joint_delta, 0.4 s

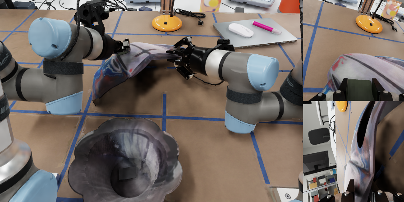R joints 99 -45 134 -245 -57 84, 507 -15 87, 67 66 -34, -33 -15 -93, 22. L joints -93 -117 -144 45 76 -12, 515 148 100, 78 -28 -57, -12 -95 30, 38. Camera -68 11 481, 68 5 -73, 6 -100 -1

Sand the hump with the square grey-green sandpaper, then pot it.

R499500502502501498478 L471510523462534490463
